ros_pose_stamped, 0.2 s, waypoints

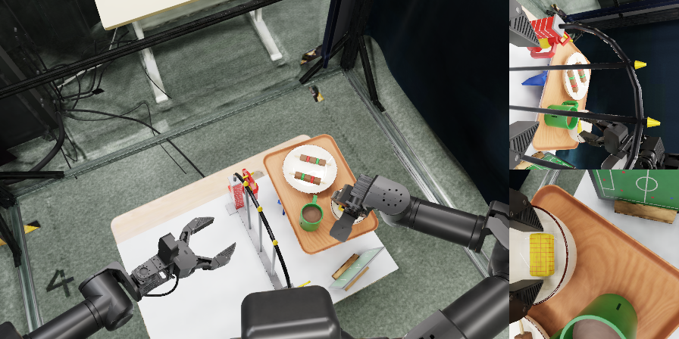R 440 -278 154, 22 -15 -96, 62 79 1, 61. L 365 105 276, 52 -78 -35, -83 -56 0, 90. Camera 17 39 1359, 44 -3 -90, -11 -99 -2
right_pose: {position: {x: 0.4405, y: -0.2780, z: 0.1543}, orientation: {x: 0.324, y: 0.937, z: -0.037, w: 0.129}}
right_gripper: {position: 0.0615}
left_pose: {position: {x: 0.3648, y: 0.1048, z: 0.2763}, orientation: {x: 0.727, y: -0.385, z: 0.502, w: 0.268}}
left_gripper: {position: 0.0897}

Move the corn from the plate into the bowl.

right_pose: {position: {x: 0.4386, y: -0.2779, z: 0.1545}, orientation: {x: 0.323, y: 0.937, z: -0.037, w: 0.129}}
right_gripper: {position: 0.0672}
left_pose: {position: {x: 0.3646, y: 0.1050, z: 0.2762}, orientation: {x: 0.727, y: -0.385, z: 0.501, w: 0.268}}
left_gripper: {position: 0.0898}
